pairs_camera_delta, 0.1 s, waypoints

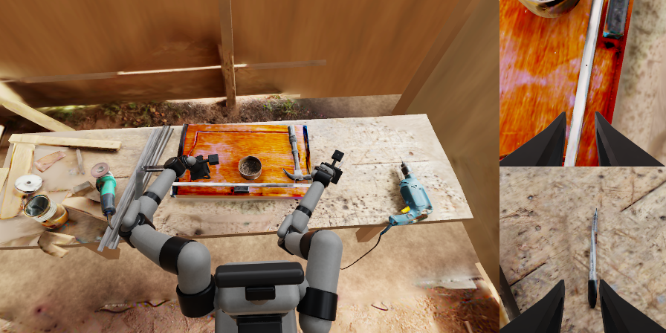R 391 18 1342, 40 -14 91, 84 44 -30, 32. L -188 37 1269, 44 39 81, 17 85 -50, 27. Camera 1234, -1 -52 -85

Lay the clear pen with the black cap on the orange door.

R: position x=+5 y=+0 z=+2 rotation rx=+1.1 ry=+0.8 rz=+1.2 grip=+1 | L: position x=-10 y=+3 z=-4 rotation rx=-1.5 ry=+0.1 rz=-1.2 grip=+1
